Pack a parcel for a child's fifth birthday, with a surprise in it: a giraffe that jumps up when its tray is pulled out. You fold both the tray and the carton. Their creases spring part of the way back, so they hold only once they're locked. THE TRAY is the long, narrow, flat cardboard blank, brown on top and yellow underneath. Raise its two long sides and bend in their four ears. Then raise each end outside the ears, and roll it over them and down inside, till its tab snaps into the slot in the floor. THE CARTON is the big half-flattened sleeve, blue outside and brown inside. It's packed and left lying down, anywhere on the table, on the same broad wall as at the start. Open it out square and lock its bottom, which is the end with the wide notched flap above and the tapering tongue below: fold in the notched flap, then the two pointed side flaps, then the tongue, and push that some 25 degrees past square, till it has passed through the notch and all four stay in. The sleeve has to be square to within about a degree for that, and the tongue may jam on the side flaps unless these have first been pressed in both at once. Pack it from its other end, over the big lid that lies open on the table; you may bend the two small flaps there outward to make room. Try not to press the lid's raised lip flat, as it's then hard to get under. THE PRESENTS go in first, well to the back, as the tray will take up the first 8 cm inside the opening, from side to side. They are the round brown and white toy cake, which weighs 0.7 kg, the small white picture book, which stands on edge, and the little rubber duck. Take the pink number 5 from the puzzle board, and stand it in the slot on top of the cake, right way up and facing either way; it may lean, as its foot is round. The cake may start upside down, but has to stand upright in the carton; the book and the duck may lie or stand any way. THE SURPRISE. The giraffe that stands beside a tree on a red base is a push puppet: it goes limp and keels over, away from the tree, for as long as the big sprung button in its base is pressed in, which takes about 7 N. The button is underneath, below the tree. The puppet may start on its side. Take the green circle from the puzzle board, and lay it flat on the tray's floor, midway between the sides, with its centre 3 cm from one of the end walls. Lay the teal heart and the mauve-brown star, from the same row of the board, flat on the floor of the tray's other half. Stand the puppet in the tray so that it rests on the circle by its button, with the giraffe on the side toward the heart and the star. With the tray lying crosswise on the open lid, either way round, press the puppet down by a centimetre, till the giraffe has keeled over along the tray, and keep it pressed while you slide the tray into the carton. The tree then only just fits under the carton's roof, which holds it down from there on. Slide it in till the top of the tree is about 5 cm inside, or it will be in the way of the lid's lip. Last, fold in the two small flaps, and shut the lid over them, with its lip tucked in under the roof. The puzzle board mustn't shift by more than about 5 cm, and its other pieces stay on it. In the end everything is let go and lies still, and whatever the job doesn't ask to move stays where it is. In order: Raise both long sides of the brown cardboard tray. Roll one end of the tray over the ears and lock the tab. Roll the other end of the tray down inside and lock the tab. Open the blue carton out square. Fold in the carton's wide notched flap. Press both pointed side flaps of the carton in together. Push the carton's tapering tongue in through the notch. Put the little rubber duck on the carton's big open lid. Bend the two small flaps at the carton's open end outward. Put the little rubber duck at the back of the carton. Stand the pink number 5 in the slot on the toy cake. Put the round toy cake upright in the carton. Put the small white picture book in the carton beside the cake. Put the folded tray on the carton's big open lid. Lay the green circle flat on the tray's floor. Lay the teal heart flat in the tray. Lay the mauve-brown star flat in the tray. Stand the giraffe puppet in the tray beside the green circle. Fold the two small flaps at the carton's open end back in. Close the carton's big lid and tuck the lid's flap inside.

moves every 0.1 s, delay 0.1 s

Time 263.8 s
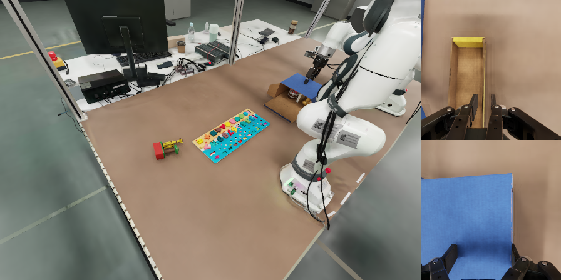C548 R669663530483597485572523565080e777532533 L679683458518597516566500425024e631531391

R501505500 L501509502
R501505500 L502509502
R501505500 L502507503
R501505500 L502503502500500500476
R501505500 L501501502500500500476
